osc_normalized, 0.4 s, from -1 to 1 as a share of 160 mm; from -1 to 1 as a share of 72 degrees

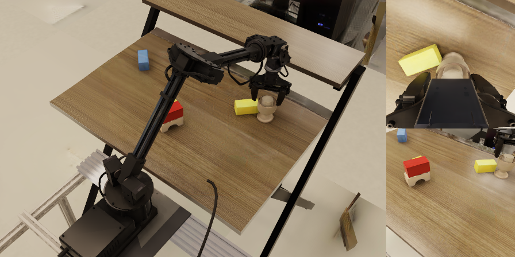R 426 -72 73, -3 0 -100, 38 -92 -1, 50. Camera -286 -401 824, 52 41 -75, 61 -79 -1

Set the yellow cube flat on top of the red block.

[-0.235, 0.349, 0.157, 0.004, 0.005, 0.177, -1.00]
